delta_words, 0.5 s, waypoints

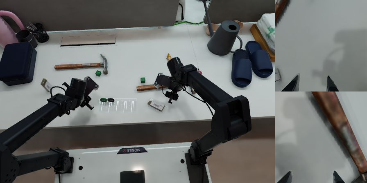R 167 768 433, -3 97 22, 40 -19 90, 49. L -296 739 406, -18 77 62, 66 56 -50, 34. Camera 842, -2 87 49, 100 2 0

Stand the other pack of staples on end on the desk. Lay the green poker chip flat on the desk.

R left 71 near 52 tipnear 10 cw 6 tipleft 6 open 11 L right 83 down 13 near 35 tipnear 28 cw 40 tipleft 4 close 11
